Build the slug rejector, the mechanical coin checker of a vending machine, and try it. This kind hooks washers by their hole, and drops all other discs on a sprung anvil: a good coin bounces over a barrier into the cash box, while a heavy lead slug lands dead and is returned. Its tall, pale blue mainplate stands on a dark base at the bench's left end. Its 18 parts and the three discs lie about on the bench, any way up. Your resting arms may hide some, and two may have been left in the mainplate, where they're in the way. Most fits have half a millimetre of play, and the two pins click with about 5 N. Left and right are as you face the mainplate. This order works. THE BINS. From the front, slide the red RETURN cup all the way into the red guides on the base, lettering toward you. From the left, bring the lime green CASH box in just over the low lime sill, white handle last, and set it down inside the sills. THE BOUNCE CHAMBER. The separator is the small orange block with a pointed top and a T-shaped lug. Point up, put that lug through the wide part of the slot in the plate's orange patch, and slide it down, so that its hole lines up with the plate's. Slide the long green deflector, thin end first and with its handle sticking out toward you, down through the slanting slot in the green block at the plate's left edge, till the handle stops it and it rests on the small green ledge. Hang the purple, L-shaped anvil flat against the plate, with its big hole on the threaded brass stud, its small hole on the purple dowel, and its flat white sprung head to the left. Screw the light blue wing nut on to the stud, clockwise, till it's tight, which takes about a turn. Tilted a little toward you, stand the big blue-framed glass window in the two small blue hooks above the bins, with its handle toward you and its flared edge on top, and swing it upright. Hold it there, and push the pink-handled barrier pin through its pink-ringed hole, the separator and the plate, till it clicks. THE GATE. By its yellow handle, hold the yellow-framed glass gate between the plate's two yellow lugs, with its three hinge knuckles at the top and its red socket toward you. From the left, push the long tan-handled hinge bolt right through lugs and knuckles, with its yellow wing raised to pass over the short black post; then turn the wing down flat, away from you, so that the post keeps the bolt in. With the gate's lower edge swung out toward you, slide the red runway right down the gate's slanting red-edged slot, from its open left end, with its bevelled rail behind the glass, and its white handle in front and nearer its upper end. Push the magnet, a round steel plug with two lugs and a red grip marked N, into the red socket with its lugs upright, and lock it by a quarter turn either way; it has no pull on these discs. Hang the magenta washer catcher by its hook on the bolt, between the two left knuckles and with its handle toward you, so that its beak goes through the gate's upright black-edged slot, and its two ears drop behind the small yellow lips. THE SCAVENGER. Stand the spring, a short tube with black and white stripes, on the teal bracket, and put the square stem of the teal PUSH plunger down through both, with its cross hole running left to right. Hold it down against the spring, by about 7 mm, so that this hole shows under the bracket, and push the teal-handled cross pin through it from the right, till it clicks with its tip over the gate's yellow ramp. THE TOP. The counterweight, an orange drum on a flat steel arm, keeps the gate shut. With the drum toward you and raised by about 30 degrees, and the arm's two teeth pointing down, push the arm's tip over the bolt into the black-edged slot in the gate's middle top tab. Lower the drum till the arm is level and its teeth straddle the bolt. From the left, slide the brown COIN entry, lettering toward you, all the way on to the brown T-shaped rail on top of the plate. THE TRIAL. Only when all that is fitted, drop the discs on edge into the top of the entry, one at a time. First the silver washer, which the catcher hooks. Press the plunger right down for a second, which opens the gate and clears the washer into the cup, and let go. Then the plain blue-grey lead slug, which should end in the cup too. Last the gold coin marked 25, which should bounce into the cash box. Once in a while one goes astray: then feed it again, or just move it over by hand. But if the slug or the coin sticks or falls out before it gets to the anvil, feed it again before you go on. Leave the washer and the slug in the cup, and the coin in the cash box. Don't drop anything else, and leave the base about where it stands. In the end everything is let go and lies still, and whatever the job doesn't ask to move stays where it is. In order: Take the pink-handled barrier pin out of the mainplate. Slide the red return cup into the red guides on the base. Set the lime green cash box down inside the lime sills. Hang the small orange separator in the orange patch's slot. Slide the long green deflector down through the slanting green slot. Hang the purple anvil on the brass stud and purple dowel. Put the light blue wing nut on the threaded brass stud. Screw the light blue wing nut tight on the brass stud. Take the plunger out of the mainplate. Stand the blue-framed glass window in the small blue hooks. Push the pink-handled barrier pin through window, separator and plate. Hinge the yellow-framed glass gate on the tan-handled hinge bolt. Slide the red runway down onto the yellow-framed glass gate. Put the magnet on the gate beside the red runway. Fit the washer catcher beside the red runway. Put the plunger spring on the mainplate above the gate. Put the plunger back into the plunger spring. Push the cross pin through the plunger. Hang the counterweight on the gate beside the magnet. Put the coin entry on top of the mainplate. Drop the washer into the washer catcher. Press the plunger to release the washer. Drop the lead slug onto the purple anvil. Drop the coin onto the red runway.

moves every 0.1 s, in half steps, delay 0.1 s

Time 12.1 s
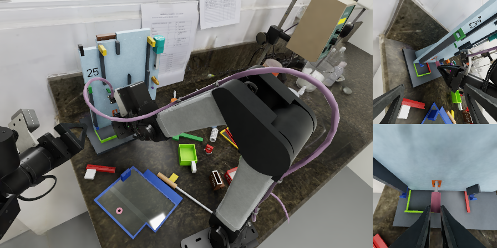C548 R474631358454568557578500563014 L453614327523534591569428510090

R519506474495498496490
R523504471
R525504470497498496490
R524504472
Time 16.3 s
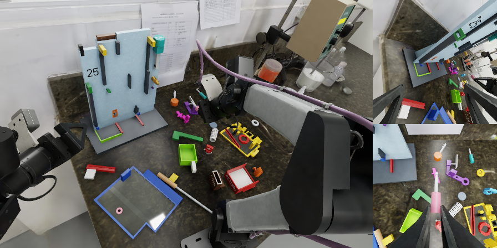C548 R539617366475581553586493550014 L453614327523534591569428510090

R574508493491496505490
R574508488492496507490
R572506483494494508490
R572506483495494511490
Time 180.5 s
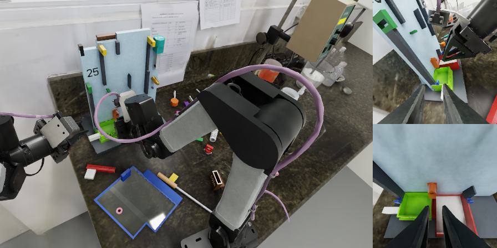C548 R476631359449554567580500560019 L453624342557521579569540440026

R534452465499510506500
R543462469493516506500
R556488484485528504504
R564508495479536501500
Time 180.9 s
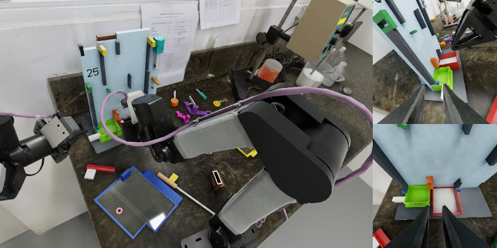C548 R484626353453557568583502556020 L453624342557521579569540440026

R572522503476542500509
R575528504473544501506
R578524508473546501509
R575520509475546502506
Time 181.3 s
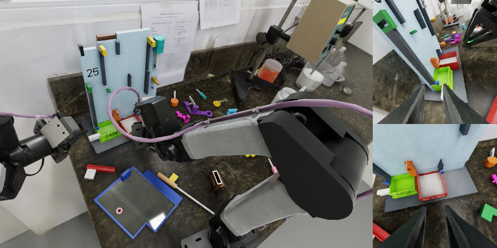C548 R495631352469569566592505538031 L453624342557521579569540440026

R573518510475546502508
R567510513479546503506
R562504518481544502509
R552500520485540504506
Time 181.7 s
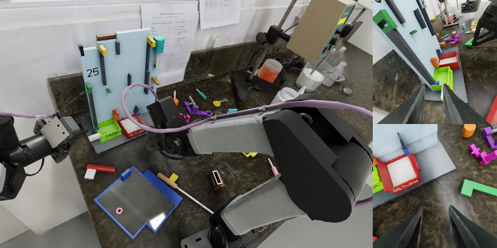C548 R508637351486580558599506516042 L453624342557521579569540440026

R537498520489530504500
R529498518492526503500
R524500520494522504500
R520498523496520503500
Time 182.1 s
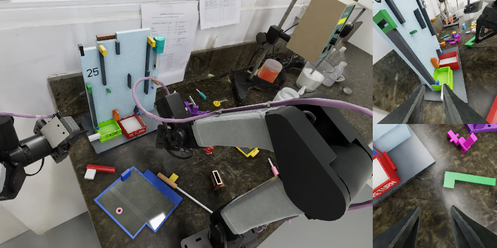C548 R516639351495585553600505501044 L453624342557521579569540440026

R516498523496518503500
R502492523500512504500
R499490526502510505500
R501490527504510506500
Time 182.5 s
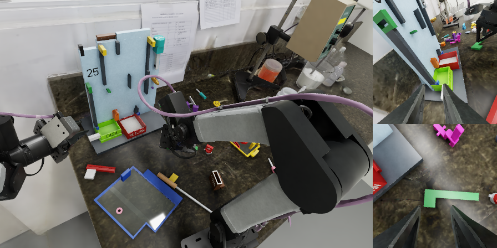C548 R519640351499587549600504495044 L453624342557521579569540440026

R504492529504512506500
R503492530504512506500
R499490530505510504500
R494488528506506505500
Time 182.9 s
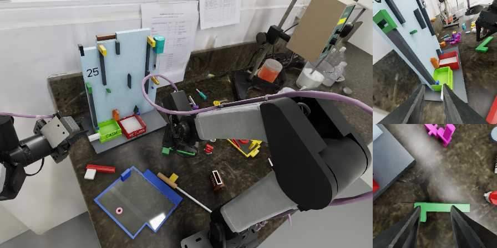C548 R522641352502588548599503490044 L453624342557521579569540440026

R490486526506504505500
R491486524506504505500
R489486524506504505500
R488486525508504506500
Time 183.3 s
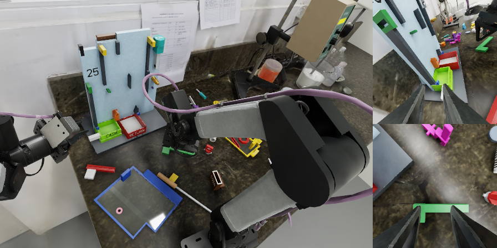C548 R522641352503588547599503489044 L453624342557521579569540440026

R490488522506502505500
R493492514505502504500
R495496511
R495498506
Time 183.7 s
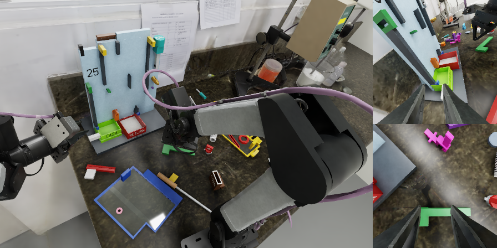C548 R521640355502587549599505488044 L453624342557521579569540440026

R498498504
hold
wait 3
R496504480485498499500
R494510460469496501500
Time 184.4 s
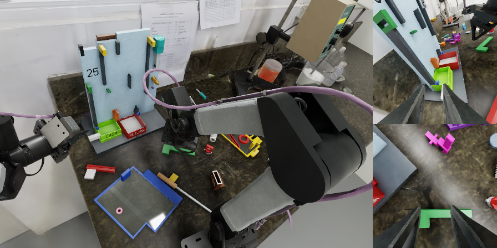C548 R520640355501587549599506488044 L453624342557521579569540440026

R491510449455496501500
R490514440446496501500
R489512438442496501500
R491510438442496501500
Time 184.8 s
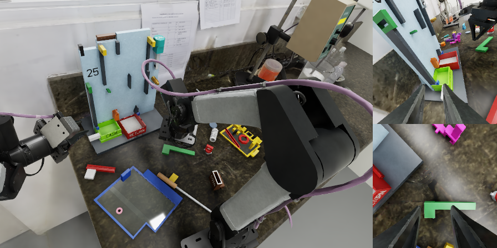C548 R517638352497594533599507489044 L453624342557521579569540440026

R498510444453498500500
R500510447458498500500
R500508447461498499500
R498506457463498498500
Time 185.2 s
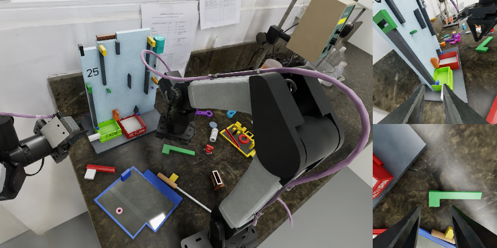C548 R514638349494599514599508489044 L453624342557521579569540440026

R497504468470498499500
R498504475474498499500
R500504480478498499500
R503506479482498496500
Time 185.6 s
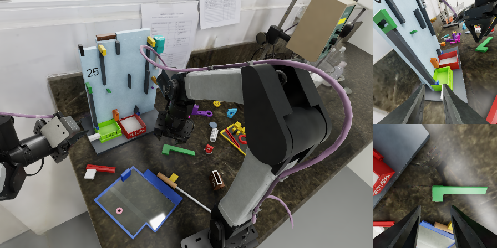C548 R512637349493599507599508488045 L453624342557521579569540440026

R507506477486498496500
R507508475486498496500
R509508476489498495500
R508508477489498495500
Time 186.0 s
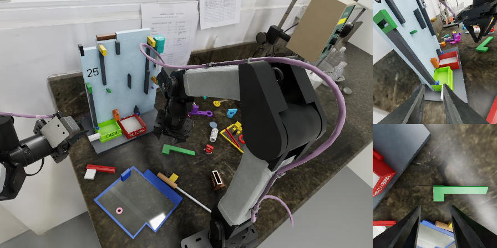C548 R512637349493600505599508487045 L453624342557521579569540440026

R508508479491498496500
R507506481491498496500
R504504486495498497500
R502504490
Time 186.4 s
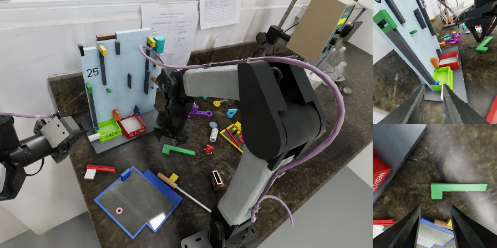C548 R513638347495600502599506487045 L453624342557521579569540440026

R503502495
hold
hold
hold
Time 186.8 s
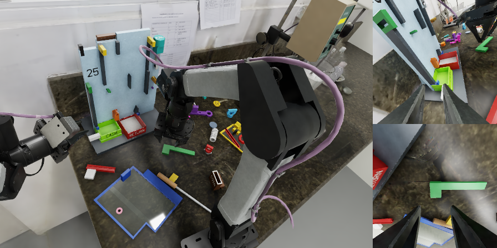C548 R513638346495600502599505488045 L453624342557521579569540440026

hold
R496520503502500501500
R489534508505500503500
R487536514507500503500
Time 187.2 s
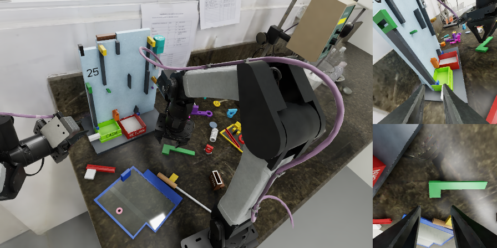C548 R514640346495600501599505488045 L453624342557521579569540440026

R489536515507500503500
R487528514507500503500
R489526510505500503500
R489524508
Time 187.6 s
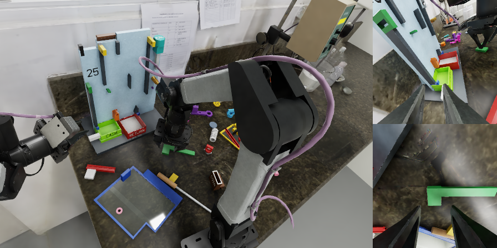C548 R514646346495600502599505488045 L453624342557521579569540440026

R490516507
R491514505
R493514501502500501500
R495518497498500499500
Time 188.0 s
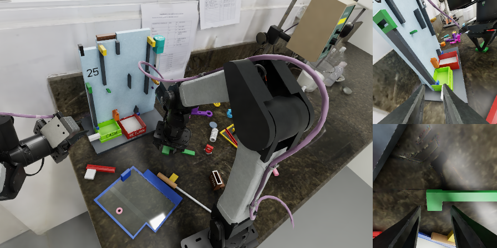C548 R513647346495600502599506488045 L453624342557521579569540440026

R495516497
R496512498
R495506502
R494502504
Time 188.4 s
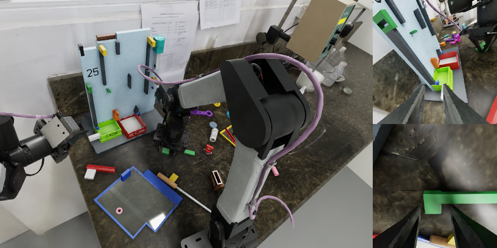C548 R514649345495600500599505488045 L453624342557521579569540440026

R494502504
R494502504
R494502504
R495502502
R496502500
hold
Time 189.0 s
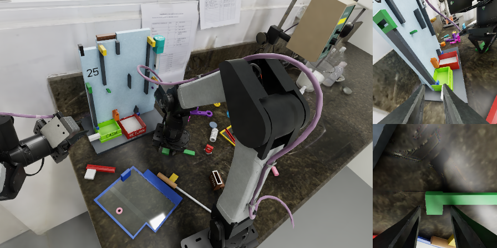C548 R513649346495600501599505489045 L453624342557521579569540440026

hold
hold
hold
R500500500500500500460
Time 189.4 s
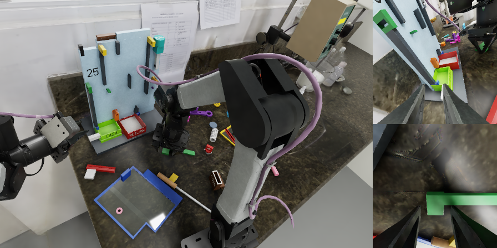C548 R513649346495600501599505488034 L453624342557521579569540440026

R500500500500500500460
R500500500500500500478
R500500500500500500478
R500500500500500500478
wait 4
R503484495496500498490
R508468488495498497490
R503452488498492499490
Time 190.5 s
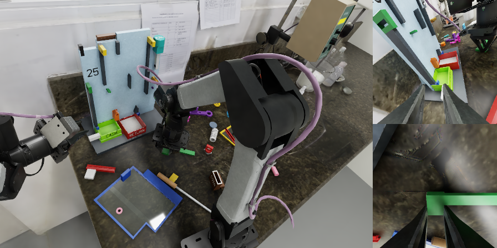C548 R513649345496600500599504488023 L453624342557521579569540440026

R496436494504484500490
R485428499514472504490 L506504492486500493500
R477430498519462507490 L510508483473500487500
R477436487520454505490 L515498476462502482500
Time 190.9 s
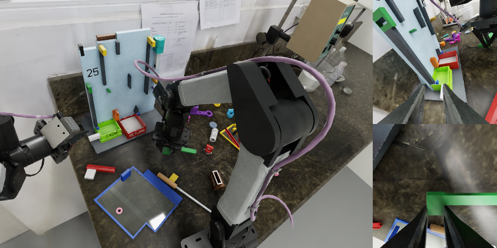C548 R512642343494600502600506498023 L454626341557524578570535438026

R480442482521450503490 L519478474460502481500
R484448473519448502490 L523466475460502481500
R489450473520448500490 L525464474458504480500
R488450474520448500490 L527470471457504478500
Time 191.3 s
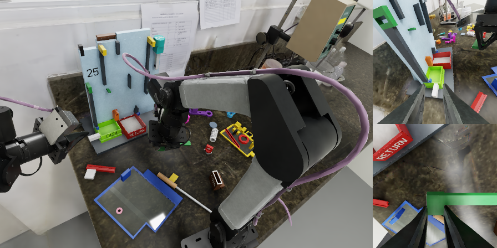C548 R507635339490599508597508522023 L455621339559532574572520434026

R487448476520448500490 L529472467456502477500
R485448475522448501490 L530470465454502476500
R486450474522450499490 L531464466454504476500
R486450474522450499490 L530460465454504476500
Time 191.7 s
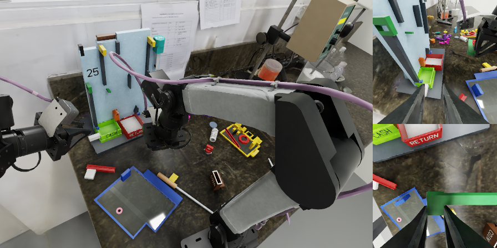C548 R503628333484598514587507550023 L459615336563541566573498431026

R485450475522450501490 L531460462452504475500
R486450478522448501490 L534462456448504474500
R487450476522448501490 L535458454447504473500
R485450475522448501490 L535456453447504473500
